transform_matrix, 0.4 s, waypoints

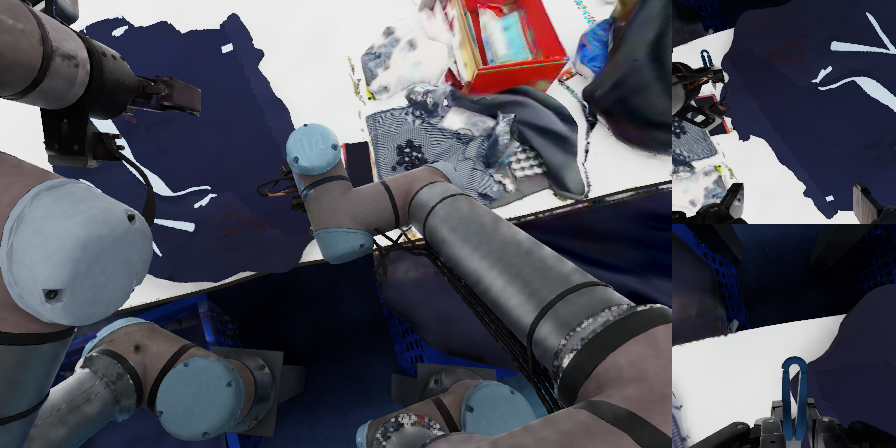R 376 71 103, 12 1 -99, -8 100 0, 22. L 377 277 439, 49 -3 -87, 2 100 -2, 88. Camera 64 1 819, 37 6 -93, 8 -100 -3
right matrix: -0.989 -0.084 0.121 0.376 -0.084 0.996 0.008 0.071 -0.121 -0.003 -0.993 0.103; gripper: 0.022
left matrix: -0.870 0.025 0.493 0.377 0.013 1.000 -0.028 0.277 -0.494 -0.018 -0.870 0.439; gripper: 0.088

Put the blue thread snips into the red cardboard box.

right matrix: -0.978 -0.113 0.176 0.480 -0.115 0.993 -0.005 -0.031 -0.175 -0.025 -0.984 0.124; gripper: 0.000
